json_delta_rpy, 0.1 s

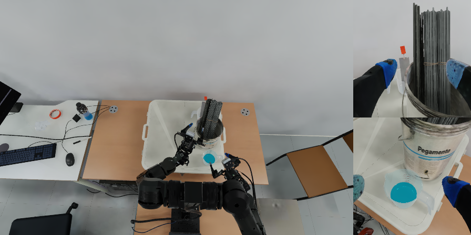R 222 -160 193, 80 45 -40, 52 -85 7, 93. L 378 -40 274, 90 -42 8, -43 -90 4, 60. Camera -81 45 1240, 47 3 -88, 4 -100 -1

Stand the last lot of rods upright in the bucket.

{"done": true}
